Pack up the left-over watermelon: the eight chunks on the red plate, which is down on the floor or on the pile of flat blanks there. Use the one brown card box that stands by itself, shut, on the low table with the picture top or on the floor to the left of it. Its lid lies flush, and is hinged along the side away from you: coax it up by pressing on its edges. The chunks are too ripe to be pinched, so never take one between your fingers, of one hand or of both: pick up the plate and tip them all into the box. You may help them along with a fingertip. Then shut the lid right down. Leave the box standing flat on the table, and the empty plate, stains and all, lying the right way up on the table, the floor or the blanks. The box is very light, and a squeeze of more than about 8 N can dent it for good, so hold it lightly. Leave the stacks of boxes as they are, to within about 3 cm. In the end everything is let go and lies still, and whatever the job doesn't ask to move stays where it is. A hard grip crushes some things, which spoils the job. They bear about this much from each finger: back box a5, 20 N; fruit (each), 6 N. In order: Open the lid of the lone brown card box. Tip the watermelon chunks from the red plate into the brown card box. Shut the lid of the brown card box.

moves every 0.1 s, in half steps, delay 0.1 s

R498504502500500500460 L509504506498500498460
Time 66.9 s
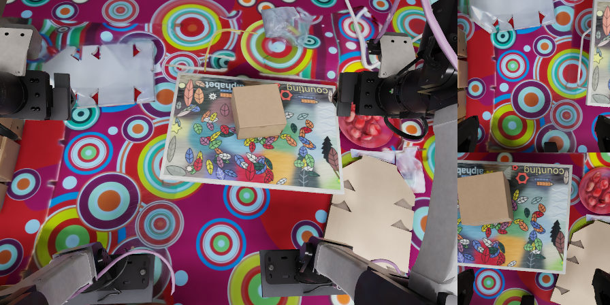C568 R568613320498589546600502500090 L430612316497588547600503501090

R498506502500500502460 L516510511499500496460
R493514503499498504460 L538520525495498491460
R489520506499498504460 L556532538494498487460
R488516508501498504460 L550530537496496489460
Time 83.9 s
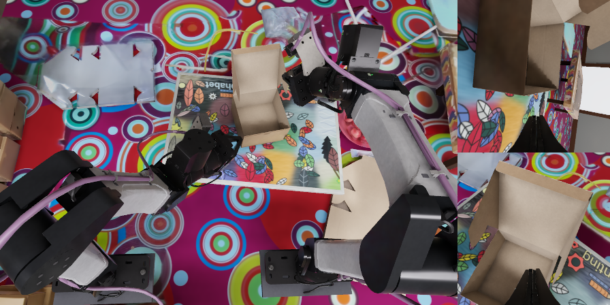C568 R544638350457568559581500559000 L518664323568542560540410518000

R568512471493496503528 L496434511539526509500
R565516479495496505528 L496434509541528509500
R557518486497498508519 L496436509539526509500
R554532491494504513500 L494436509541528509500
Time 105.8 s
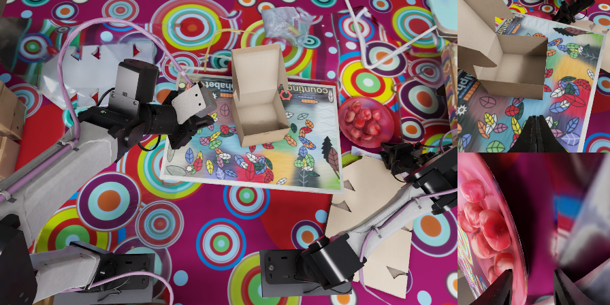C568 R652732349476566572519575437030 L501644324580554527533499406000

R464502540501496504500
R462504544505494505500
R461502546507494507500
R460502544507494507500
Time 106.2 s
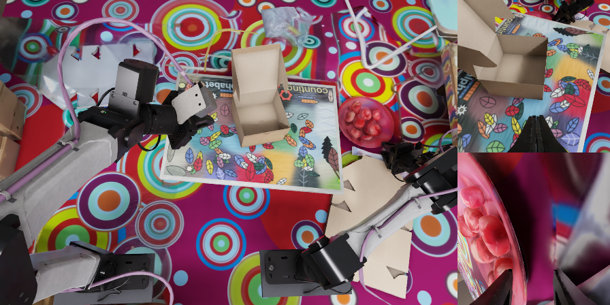C568 R653733349478566572519575437030 L501644324580554527533499406000

R458500541507494507500
R458500539505492507500
R457500539505492507500
R457500539505492505500
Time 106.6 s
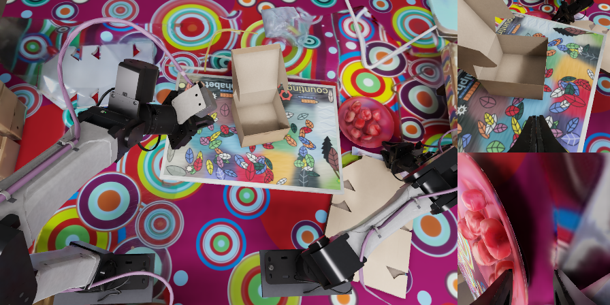C568 R653733350478565573518576437030 L501644324580554527533499406000

R457500539505492505500
R457500539505492505500
R457500539505492507500
R457500539505492505500
R457500539505492505500
R457500539505492505500
R457500539505492505500
R457500539505492505500
R457500539505492505500
R500500500500500500500
hold
R493500507
R493500507
R493500507
R493500507
R493500507
R493500507
R493500507
R476498522500494502500
R461496536500490502500
R454494543500488502500
R447494547500486502500
R442494551500486502500
R437494556500484502500
R433494559500482502500
R432494561500482502500
R433494559500482502500
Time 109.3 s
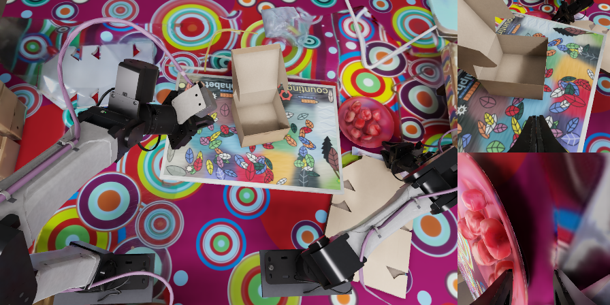C568 R653733350479566572518576437030 L501644324580554527533499406000

R433494557502482502500
R438494552502484502500
R443494547502486502500
R448494544502488502500
R450496542502488502500
R450496542502488502500
R450494542502488502500
R450496542502488502500
R450496542502488502500
R450494542502488502500
R450494542502488502500
R450496542502488502500
R450494542502488502500
R450494542502488502500
R450494542502488502500
R450494542502488502500
R450496542502488502500
R450494542502488502500
R500500500500500500500
hold
R495500503
R492500509
R493500507
R493500507
R492500509
R493500507
R492500509
R488492510506496503500
R486484512511496508500
R476486520511492508500
R469486527509490506500
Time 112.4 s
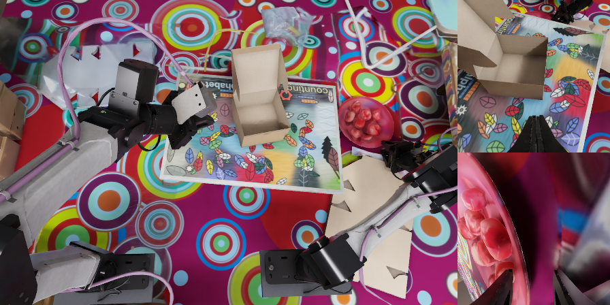C568 R653733351478566572519575437030 L501644324580554527533499406000

R466486531507490505500
R462488534507490505500
R457488537507488505500
R457488539505488505500
R452490542505486505500
R450490544505486505500
R452490542506488503500
R455492539504488503500
R455492539504488503500
R454492541504488503500
R454492541504488503500
R454492541504488503500
R454492541504488503500
R455492539504488503500
R454492541504488503500
R454492541504488503500
R455492539504488503500
R455492539504488503500
R455492539504488503500
R454492541504488503500
R454492541504488503500
R500500500500500500500
hold
R497500504
R493500507
R493500507
R493500507
R493500507
R493500507
R493500507
R495472503
R496446497
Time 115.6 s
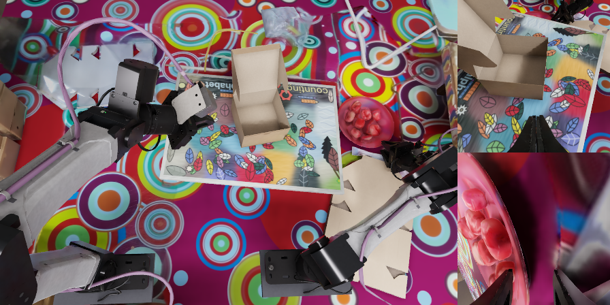C568 R653733350478565572519576438030 L501644324580554527533499406000

R494438497502498502500
R494428501505498505500
R491436515511496506500
R483444525517494507500
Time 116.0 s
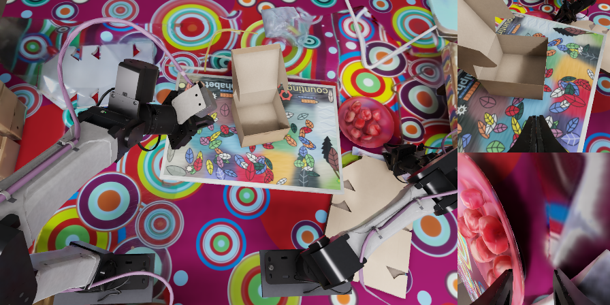C568 R654732347480567571518574435030 L501644324580554527533499406000

R480456531519494507500
R478464533519494509500
R476468534519494509500
R476474534519494509500
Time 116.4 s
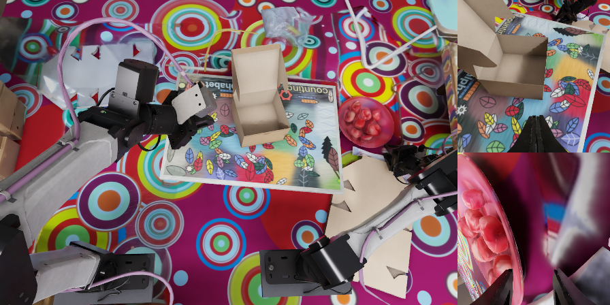C568 R654732347480567572518575436030 L501644324580554527533499406000

R474480534519494509500
R471484536519492509500
R469490535516492511500
R470490533514492511500
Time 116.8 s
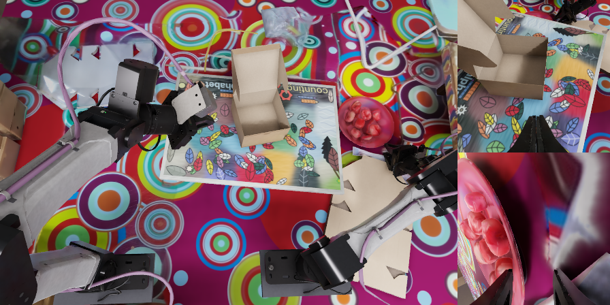C568 R655732348481565574517576437030 L501644324580554527533499406000

R468488531510492510500
R467488527510492510500
R467488527508492510500
R467486527509492508500
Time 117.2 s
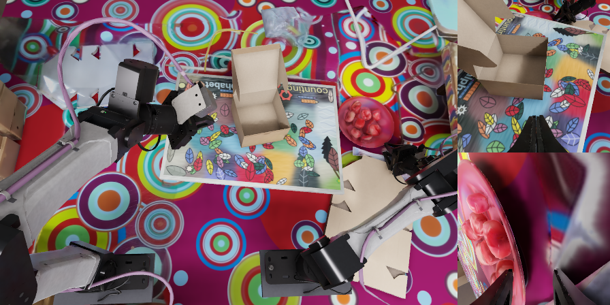C568 R655732348480563575517578439030 L501644324580554527533499406000

R467486527509492508500
R472488521509494508500
R472488519509494508500
R476488518507494507500
